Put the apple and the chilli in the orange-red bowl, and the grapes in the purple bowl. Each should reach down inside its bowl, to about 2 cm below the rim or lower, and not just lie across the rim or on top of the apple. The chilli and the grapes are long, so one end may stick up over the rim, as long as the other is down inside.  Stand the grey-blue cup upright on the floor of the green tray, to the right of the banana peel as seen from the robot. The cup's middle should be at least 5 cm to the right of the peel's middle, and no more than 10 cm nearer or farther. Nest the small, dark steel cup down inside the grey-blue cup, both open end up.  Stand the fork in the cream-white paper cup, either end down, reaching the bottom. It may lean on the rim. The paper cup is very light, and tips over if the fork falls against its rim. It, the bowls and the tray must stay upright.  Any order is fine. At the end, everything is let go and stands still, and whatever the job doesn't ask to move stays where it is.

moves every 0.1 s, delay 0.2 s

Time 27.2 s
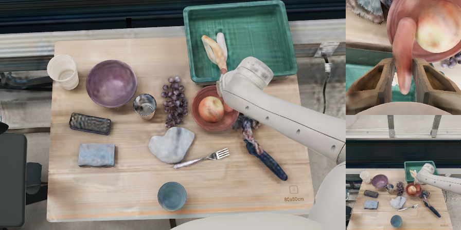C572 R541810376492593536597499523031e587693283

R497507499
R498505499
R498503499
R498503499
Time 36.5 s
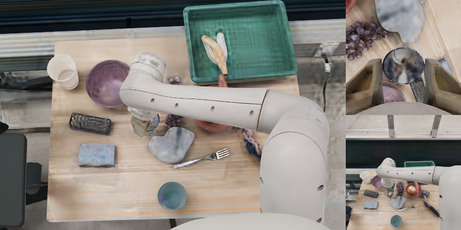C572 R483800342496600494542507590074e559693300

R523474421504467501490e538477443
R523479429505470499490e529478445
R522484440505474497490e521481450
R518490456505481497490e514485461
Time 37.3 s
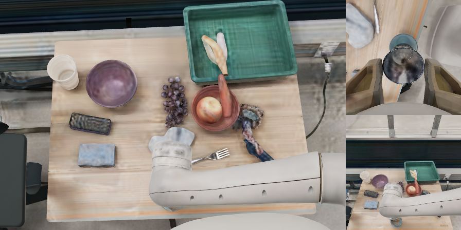C572 R499786294500600500470500595074e583680266

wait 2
R500512500
R500524501
R499530500
R499529499
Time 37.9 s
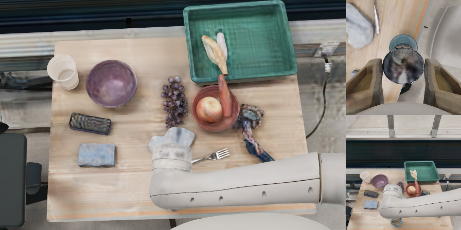C572 R499789294500600500469500595074e583680268

R499527499
R500523499
R499519499
R499511499
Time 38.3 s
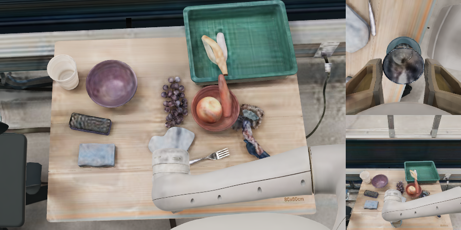C572 R499799294500600500469500595074e582686275

R499509499
R500510500
R500510500
R499508500
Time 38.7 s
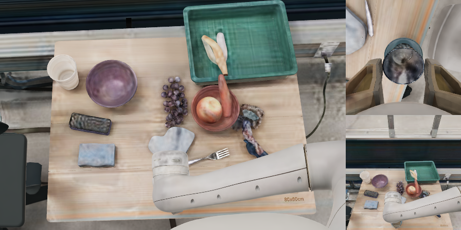C572 R499804294500600500469500595074e581688278

R499507500
R499507499
R499507499
R499507500
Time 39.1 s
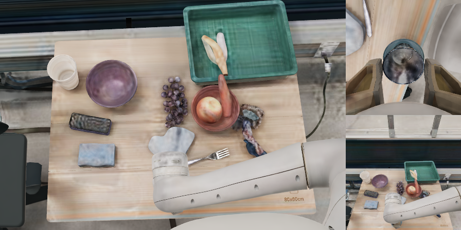C572 R499807294500600500469500595074e581690280

R500506500
R500503500
hold
hold
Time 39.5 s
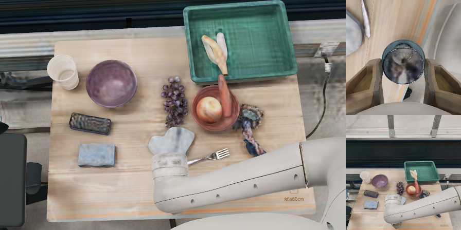C572 R499808294500600500469500595074e581691281

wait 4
R499501500500500500539
R500501500500500500539
R500500500500500500530
R500500500500500500511
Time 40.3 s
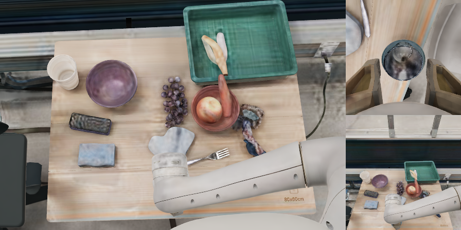C572 R499809294500600500469500595092e581692282

hold
hold
hold
hold
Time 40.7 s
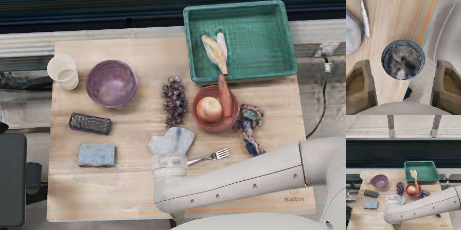C572 R499809294500600500469500595112e581692281

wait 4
R500505500499500506500
R499508500497500510500
R502508500497501509500
R501505500498501505500
R502504500498501504500
R500504500499500505500
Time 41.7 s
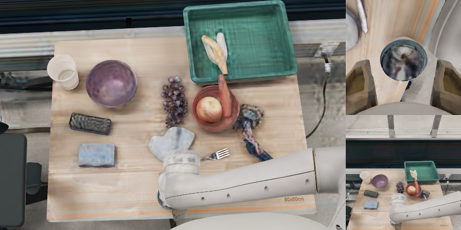C572 R498812294489599496469500595112e588695278

R501505500498501505500
R501505500498501506500
R501506500498501506500
R501505500499501504500
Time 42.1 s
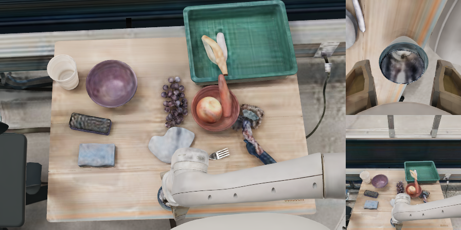C572 R498813294482598494468500595112e591698277

R500502500499500502460
R501500500500500501460
R501500501500500500464
R500500500500500500471
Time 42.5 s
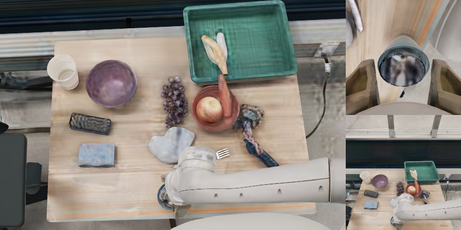C572 R498815294477597492468500595095e594701275

R500500500500500500471
R500500500500500500471
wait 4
R500492500
R500484500
R508468513
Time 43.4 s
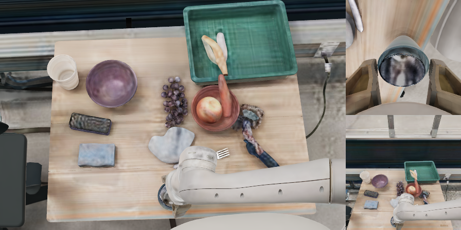C572 R498814293477597492469500595091e595700274

R515457525
R518453532
R518454531
R518454530
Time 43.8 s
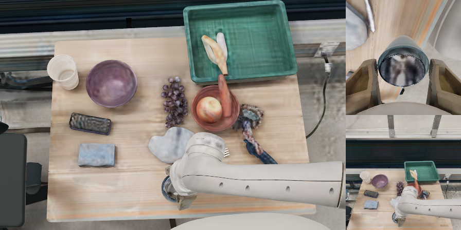C572 R503800301477597491468501595091e596694266

R518454530
R517453529
R517454529
R518454529
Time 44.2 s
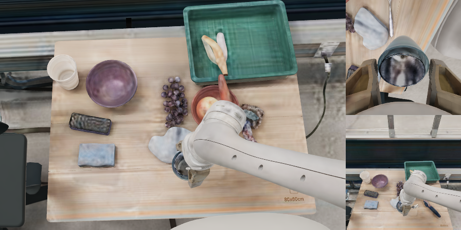C572 R509784311477597492468501595091e596688259

R518454529
R517454529
R516454529
R508473518e491488501
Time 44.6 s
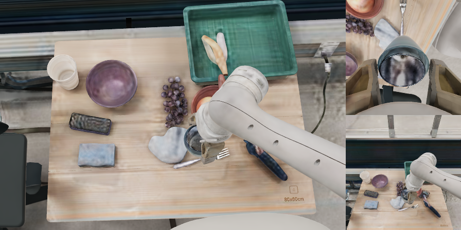C572 R516765323477597492469501595091e595684257

R500491506e494491499
R500498500
hold
hold
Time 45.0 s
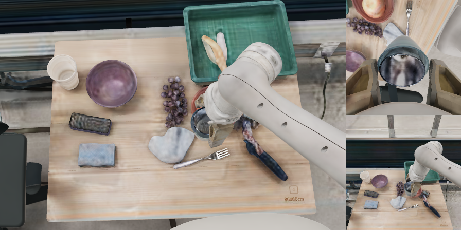C572 R519756329477597492469500595091e593681257

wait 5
R500501502500502500490e500500502
R503503509499506500490e500502505
R507507517498511500490e500505510
R510512527497517501490e500508515
R514517534497522501490e500510519
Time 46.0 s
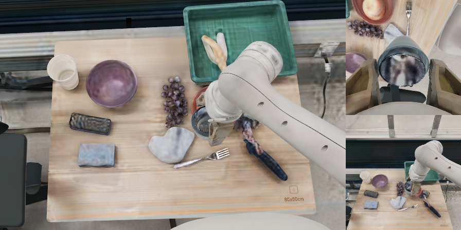C572 R520757332477597493477501597091e592682259

R518520539496525500490e500512522
R521523543496528500490e499513525
R524527548496531500490e497514527
R528529550496533499490e496515529
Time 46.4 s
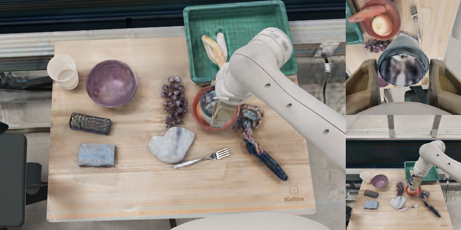C572 R526763346475597497509506599091e592685266

R530530551497534498490e494516530
R531530551497534498490e492516530
R533530550498534497490e490516530
R534528549500533497490e489515529
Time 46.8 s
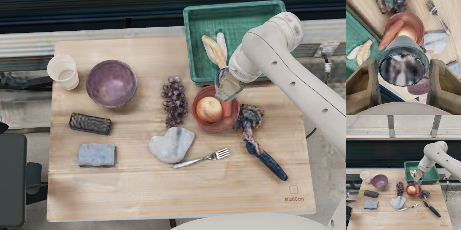C572 R538774367477597505557510582091e590691276

R533525546501531497490e488515528
R532521543501529496490e487514527
R529518540502526497490e486513525
R525514536503523497490e487511522
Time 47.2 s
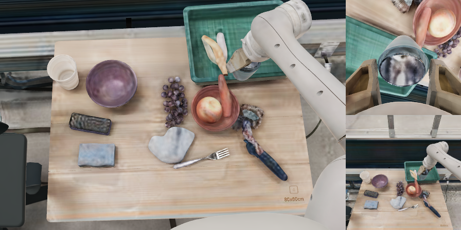C572 R552784387486598515589506545091e585696287

R523510530503520497490e489510518
R517507524503516498490e490509515
R512505518502511498490e493506511
R507504511501506498490e495504507
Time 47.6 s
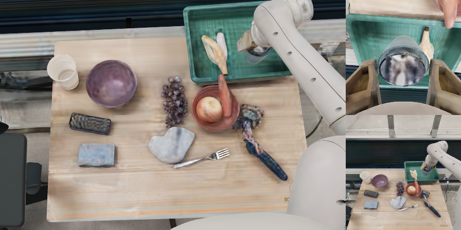C572 R562789401495597522599502514091e580700294

R502503504e498502503
R501502501
hold
hold
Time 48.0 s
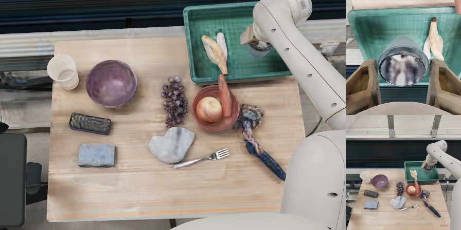C572 R564789405499597524600500506091e578702297

hold
R500513501
R500524501
R500531499
R500531498
R500529498
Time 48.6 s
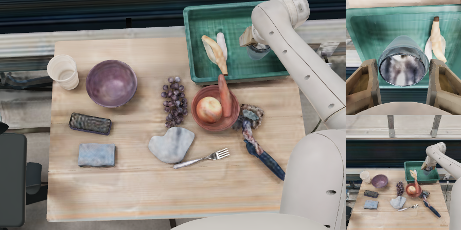C572 R564795406499597525600500506091e578704298

R500525498
R500520498
R500511499
R499509499
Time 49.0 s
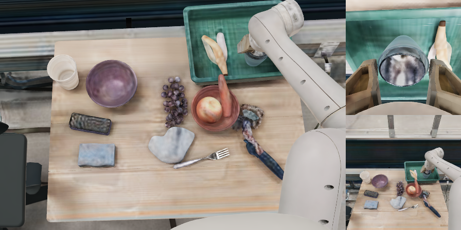C572 R564806406499597524600499506091e579708300

R499510499
R499511499
R500509499
R500507499
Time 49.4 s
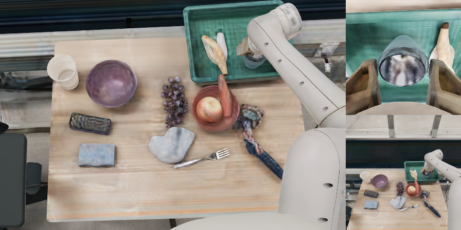C572 R564809405499597524600499506091e579710301

R500506499
R500506499
R500507499
R500506499
